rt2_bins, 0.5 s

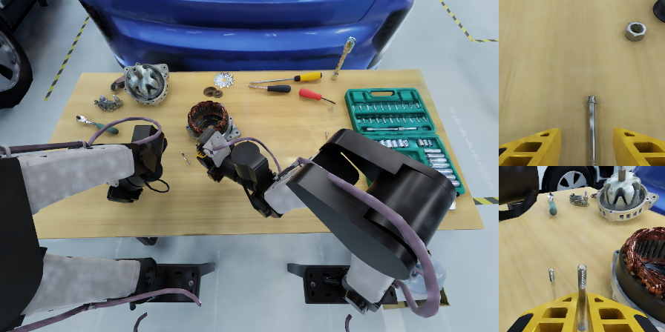R 316 136 88, 54 82 -21, 84 -55 3, 4. L 229 365 42, 0 76 -65, 100 0 1, 35. Camera 59 5 557, 41 0 -91, 1 -100 0

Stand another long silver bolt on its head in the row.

0 128 128 116 128 127 127 255 129 128 128 128 127 128 162
